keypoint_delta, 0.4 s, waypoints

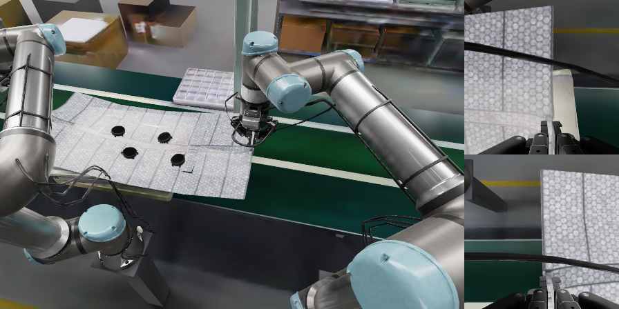R 60 604 567, 0 100 0, -98 0 22, 8. L -629 606 714, 0 100 0, -98 0 21, 8. Camera 978, 0 76 65, 100 0 0

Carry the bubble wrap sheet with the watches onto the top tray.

R376535556492501502508501500 L379535568509499499492499502
